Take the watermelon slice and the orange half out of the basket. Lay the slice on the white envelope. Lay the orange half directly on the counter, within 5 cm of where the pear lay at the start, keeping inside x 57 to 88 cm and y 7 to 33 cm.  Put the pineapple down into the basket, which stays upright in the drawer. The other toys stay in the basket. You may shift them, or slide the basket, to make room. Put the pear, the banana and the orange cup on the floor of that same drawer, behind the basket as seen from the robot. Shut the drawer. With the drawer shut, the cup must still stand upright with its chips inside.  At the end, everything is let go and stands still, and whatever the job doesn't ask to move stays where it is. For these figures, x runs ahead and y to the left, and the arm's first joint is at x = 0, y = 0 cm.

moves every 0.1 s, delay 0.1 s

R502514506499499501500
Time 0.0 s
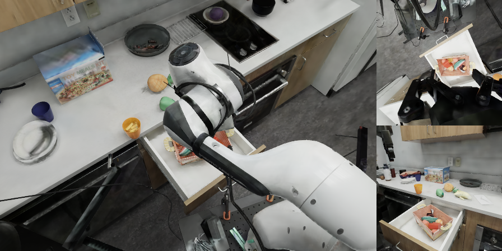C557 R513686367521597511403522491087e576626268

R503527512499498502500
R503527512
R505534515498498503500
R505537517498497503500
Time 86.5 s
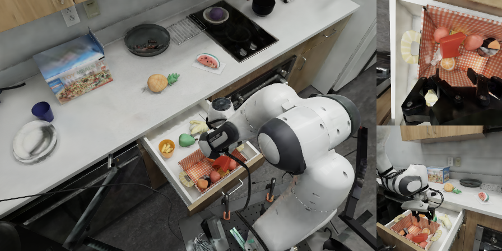C557 R527777394502600501435502424070e560624327

R497506511
R497505510
R497505510
R497505510
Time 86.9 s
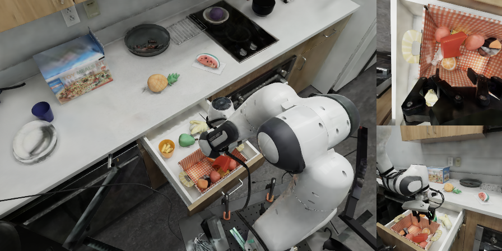C557 R527777395502600501435502424070e560625327

R497505509
R498505506
R498503503
R498501500
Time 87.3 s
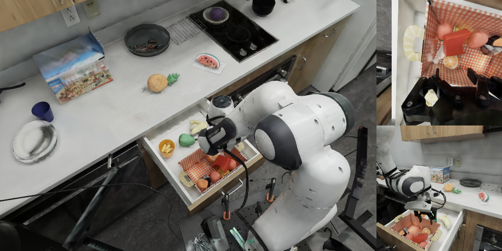C557 R527779398501600501436501423070e559626329

R498499499
R499498498
R500498498
R500498499
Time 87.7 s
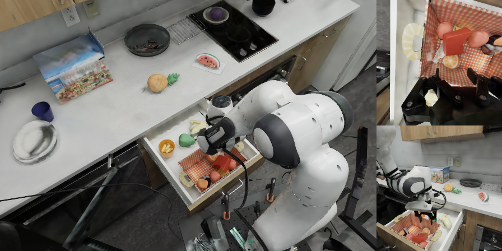C557 R527779398501600500436501423070e558626330

R501498499
R501498499
R501498499
R500498499
R500498499
R500498499
R500498498
R500499498
R501500498
R501500497
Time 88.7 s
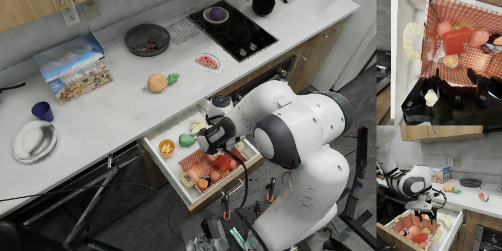C557 R526779398500600501436501423070e559626330

R501500497
hold
hold
hold
hold
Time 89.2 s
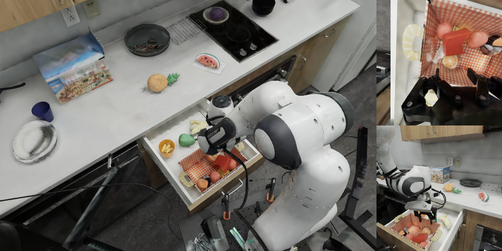C557 R527779397501600500436501423070e559626330

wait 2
R500511500
R500522499
R500531499
R500539502
R499533504
R498531505
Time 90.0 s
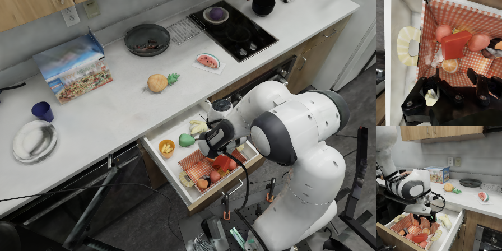C557 R528784395501600499436500423070e557627333

R497528507
R496526509
R496525510
R495523510
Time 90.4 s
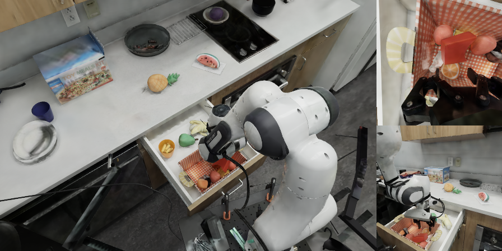C557 R528790394501600499437500423070e555630338

R495519511
R495518511
R495517511
R496518510
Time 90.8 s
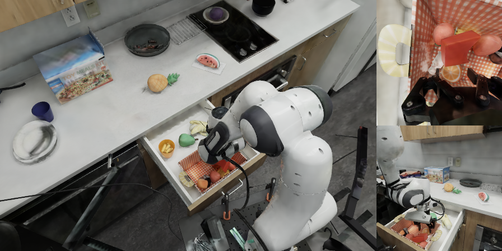C557 R528793394501600499437500423070e553632341

R496519510
R496518510
R496515510501500501460
R496512510501500501460
